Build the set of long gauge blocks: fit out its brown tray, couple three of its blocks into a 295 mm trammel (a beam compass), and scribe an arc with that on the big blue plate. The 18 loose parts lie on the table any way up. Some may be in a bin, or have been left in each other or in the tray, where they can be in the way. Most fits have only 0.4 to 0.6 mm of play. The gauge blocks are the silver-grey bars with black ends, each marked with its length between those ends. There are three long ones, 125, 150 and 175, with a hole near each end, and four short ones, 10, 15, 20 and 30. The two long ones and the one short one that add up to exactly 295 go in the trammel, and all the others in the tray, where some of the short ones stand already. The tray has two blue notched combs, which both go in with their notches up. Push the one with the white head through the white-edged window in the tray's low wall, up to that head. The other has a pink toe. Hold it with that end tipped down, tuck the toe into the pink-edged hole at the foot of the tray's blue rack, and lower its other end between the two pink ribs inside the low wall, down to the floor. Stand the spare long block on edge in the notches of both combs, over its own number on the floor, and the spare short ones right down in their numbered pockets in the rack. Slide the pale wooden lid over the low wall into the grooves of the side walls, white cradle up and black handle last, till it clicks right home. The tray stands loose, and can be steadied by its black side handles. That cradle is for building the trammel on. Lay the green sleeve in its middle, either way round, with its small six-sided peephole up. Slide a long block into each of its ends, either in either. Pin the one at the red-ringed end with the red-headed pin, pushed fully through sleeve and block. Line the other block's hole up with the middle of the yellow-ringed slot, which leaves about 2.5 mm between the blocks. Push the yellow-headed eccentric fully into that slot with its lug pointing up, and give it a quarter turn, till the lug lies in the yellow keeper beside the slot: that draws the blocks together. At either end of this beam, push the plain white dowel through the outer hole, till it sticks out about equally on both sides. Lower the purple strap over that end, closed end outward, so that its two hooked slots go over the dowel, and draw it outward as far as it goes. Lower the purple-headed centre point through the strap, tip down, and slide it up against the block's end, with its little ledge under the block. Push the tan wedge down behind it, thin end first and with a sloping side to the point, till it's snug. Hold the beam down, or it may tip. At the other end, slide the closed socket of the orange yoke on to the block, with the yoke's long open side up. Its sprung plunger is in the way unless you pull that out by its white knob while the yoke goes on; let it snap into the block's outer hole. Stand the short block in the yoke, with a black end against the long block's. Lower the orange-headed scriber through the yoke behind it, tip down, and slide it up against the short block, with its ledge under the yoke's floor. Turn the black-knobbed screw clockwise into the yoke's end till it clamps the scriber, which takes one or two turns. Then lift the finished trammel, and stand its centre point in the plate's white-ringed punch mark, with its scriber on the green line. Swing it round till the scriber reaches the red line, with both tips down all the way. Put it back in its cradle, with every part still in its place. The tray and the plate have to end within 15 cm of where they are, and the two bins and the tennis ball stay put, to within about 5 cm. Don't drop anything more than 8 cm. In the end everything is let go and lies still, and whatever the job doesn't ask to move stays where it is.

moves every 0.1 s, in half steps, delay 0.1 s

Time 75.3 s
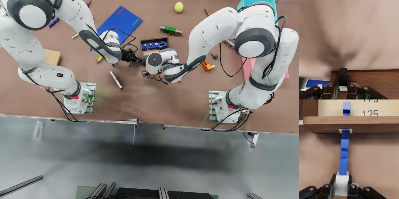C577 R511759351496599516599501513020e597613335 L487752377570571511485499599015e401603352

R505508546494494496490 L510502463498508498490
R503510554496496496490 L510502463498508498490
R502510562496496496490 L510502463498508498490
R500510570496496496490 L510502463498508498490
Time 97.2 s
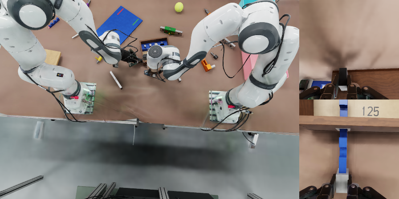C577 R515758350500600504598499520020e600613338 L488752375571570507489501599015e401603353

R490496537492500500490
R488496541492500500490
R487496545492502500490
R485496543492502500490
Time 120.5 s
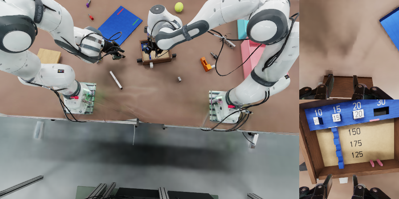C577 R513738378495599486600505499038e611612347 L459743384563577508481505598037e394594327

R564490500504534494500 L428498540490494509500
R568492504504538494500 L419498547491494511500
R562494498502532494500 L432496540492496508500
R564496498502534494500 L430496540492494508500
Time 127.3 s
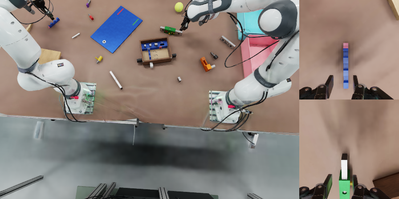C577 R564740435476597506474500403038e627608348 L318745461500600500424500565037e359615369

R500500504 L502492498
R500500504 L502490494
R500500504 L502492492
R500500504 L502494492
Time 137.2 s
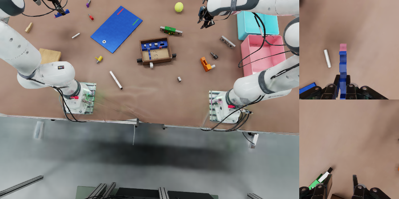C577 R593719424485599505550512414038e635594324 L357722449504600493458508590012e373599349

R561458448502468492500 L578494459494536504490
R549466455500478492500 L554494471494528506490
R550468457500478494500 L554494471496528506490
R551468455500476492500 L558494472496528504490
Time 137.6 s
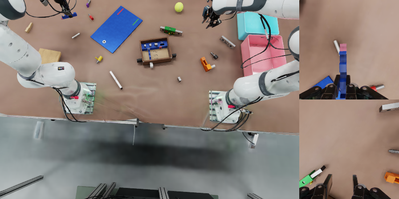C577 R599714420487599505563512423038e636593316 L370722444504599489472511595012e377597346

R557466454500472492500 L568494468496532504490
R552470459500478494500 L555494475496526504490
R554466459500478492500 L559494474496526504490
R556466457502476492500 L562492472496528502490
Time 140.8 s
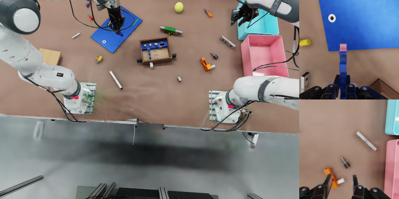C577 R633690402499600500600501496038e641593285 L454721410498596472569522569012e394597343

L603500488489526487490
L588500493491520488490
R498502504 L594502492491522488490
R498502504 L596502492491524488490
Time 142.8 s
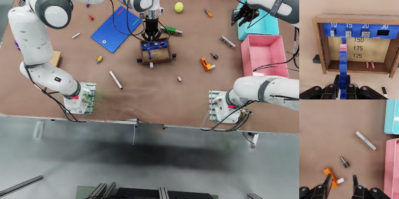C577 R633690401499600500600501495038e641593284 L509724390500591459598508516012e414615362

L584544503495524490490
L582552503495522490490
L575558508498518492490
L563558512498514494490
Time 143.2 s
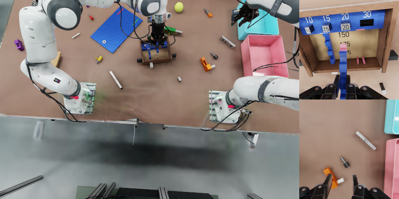C577 R633690401499600500600501495038e641593285 L519730386499590457600503505012e420622365

L547546517500510496490
L533542524500506496490
L524536527
L518534529
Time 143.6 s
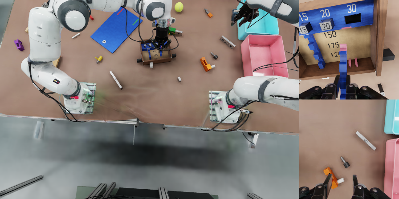C577 R633690402499600500600501495038e641593285 L524736384499589455600501500012e424628368

L516532529
L518532527
L518534527
L520534527506502498490
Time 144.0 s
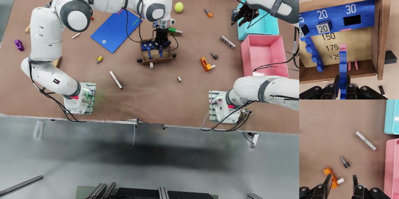C577 R633690402499600500600501495038e641593285 L525739384499589454600501499012e425630369

L520534527506502498490
L520528529506500498490
L518524529
L516518529
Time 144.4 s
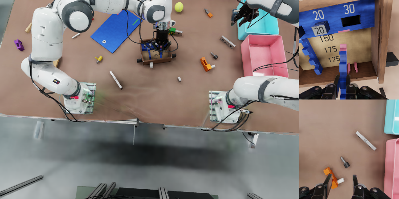C577 R633690402499600500600501495038e641593285 L525741384499589454600501499012e426632369

L516516529
L516516529
L516516529
L513514523
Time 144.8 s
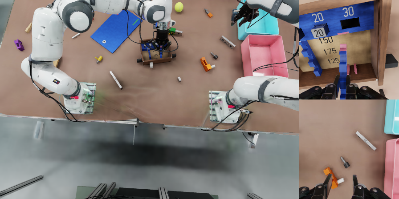C577 R633690402499600500600501495038e641593285 L525742385499589455600500499012e426632370

L511512515
L506506506
L504502500
L502496498
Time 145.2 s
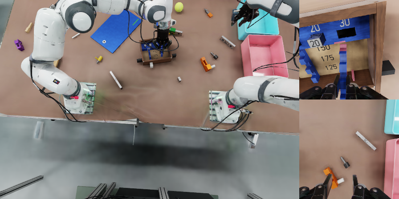C577 R633690402499600500600501495038e641593285 L527744388500590456600500499012e427635371

L500494498
L498494498
L496496498
L494496498
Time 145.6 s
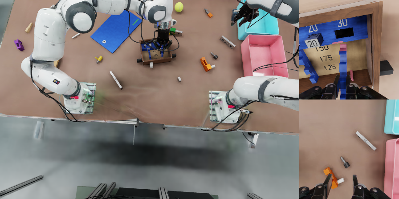C577 R633690402499600500600501495038e641593285 L528744388500590456600499499012e427635371

L494496498
L494496496
L496496496
L494496496
L494496498
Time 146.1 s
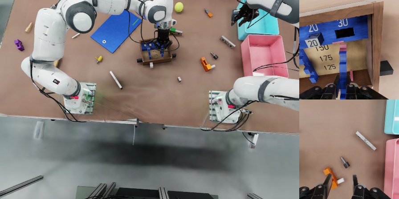C577 R633690402499600500600501495038e641593285 L528744388500590456600500499012e427635371

L494498498
L494498498
L494498498
L494498498
L494498498
L494500498
L494500498
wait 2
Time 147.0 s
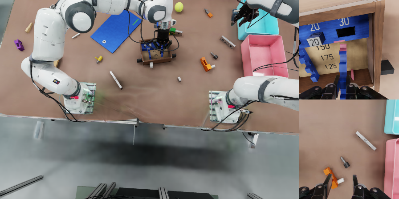C577 R633690402499600500600501495038e641593285 L527743388500590456600500499012e427635370

hold
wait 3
L502516502496504500490
L500530502492506500490
L500530504492506500490
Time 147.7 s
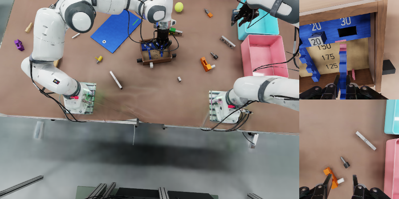C577 R633690402499600500600501495038e641593285 L526743387499590456600501499012e427635371

L504534508496504498490
L509534512
L513526517500504496490
L515522519502504496490
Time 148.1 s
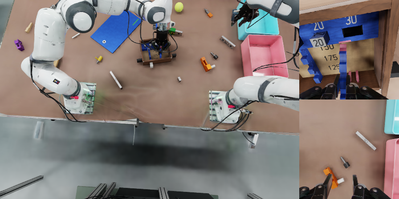C577 R633690401499600500600501495038e641593285 L524746387497589454600503499012e427636371

L515518521502504494490
L515516523502504494490
L513516521502504494490
L511516519502504494490
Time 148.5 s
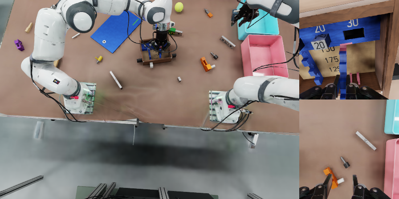C577 R633690402499600500600501495038e641593285 L524747387497589455600503499012e427636371

L511516517502504494490
L509516513502504494490
L513516513504500494490
L515518513504496496490
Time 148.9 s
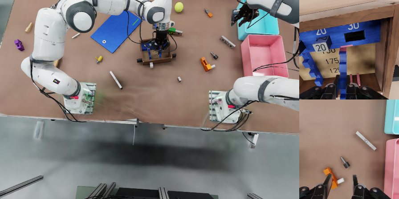C577 R633690402499600500600501495038e641593285 L524747388497590455600503499012e427636372

L515518511506492496490
L515518509506488498490
L517516511508484498490
L515512511508484498490
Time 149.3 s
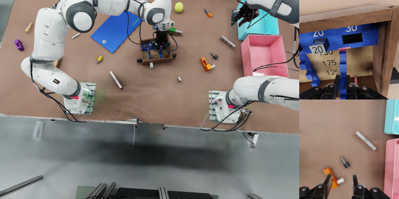C577 R633690401499600500600501495038e641593285 L525748389500590457600502502012e427636372

L515508511508484498490
L513506511508484500490
L513504511508482500490
L510504507506482500490
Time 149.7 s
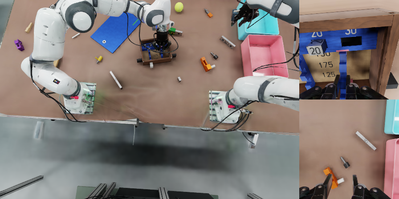C577 R633690401499600500600501495038e641593285 L527749389503591460600501509012e427635371

L508504506506488500490
L508504502504492500490
L506502502
L506502502
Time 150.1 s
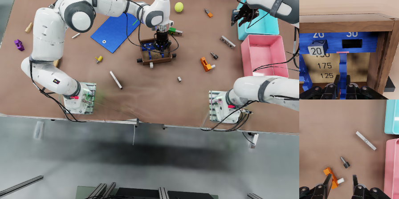C577 R633690401499600500600501495038e641593285 L528750390505592462599501514012e426634371

L506502502
L504504502
L504502500
L504502500
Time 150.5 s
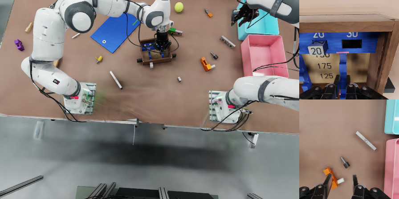C577 R633690401499600500600501495038e641593285 L528750390505593463599501515012e427634370

hold
hold
hold
hold
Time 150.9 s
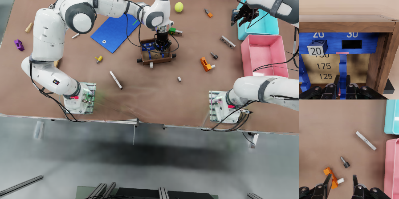C577 R633690401499600500600501495038e641593285 L528750390505593463599501516012e427633369

hold
L502500500502500500490
hold
L502502500506500500490
L502502500508500500490
L502502500508500502490
L502504500510500501490
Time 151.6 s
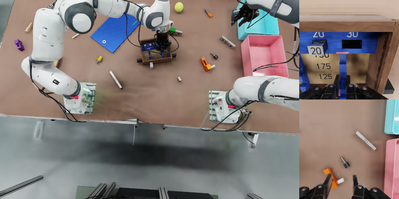C577 R633690402499600500600501495038e641593285 L528750390506593464599500516012e427633369

L502504500510500503490
L502504500512500503490
L502506500514500503490
L502506500514500503490
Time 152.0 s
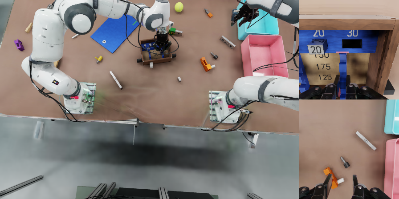C577 R633690402499600500600501495038e641593285 L528751390506594467599500517012e428631368

L502508500516502505490
L502508500516502505490
L502508500516502505490
L500506500512502505490
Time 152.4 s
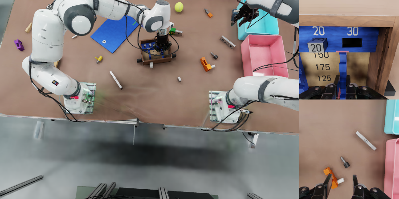C577 R633690402499600500600501495038e641593285 L528751389505596471598500518012e428630366

L500504502510502503490
L500504502508502504490
L500504504508502504490
L500504506508502504490
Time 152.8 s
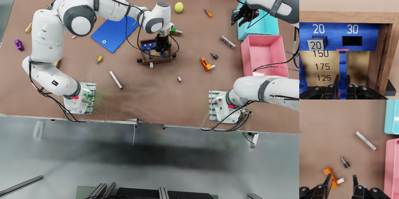C577 R633690402499600500600501495038e641593285 L528752389505596473598500518012e429629365

L500502504506502504490
hold
hold
hold
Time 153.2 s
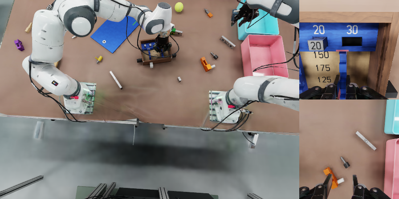C577 R633690402499600500600501495038e641593285 L528752389503597476599501517012e429629364

hold
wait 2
L502504500506500500490
L502508500512500501490
L502512500518500503490
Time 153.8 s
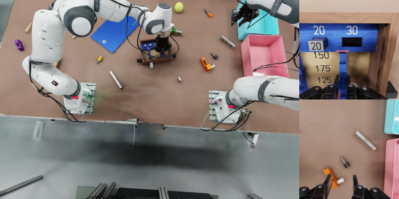C577 R633690401499600500600501495038e641593285 L528752389503597477599501516012e429629364

L502514500522500503490
L502516500526500502490
L502516500526500502490
L502516500526500502490
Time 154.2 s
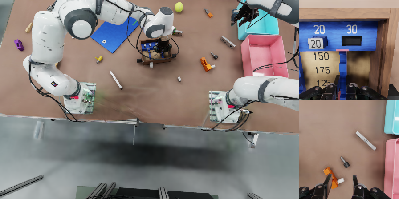C577 R633690401499600500600501495038e641593284 L528754389500599487599502516012e431628361

L502516498524500501490
L502512498518500499490
L502508500510500497490
L502504500
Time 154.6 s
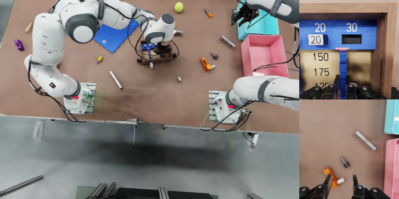C577 R633690401499600500600501495038e641593284 L528756389498600498599502516012e433627357

hold
hold
hold
hold
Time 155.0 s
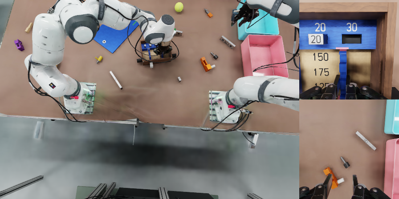C577 R633690401499600500600501495038e641593284 L528756389499600499599501516012e433626356

hold
hold
hold
hold
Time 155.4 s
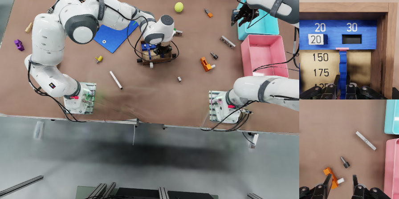C577 R633690401499600500600501495038e641593284 L528756389499600500599501516012e433626356

L502500500500500500514
L502500500500500500514
L502500500500500500514
L496502498500500502505
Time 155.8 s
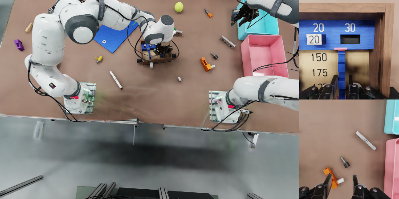C577 R633690401499600500600501495038e641593284 L529756389500600500599499516024e433626356

L494502496
L494502496
L494502496
L494502496
L494502496
L494502498
L496502500
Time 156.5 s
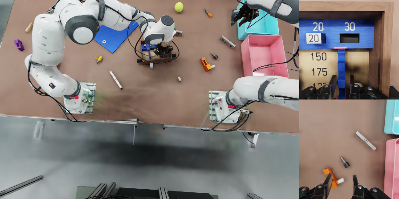C577 R633690401499600500600501495038e641593284 L529756389500600500599500516026e433626356

L496502502
hold
hold
hold
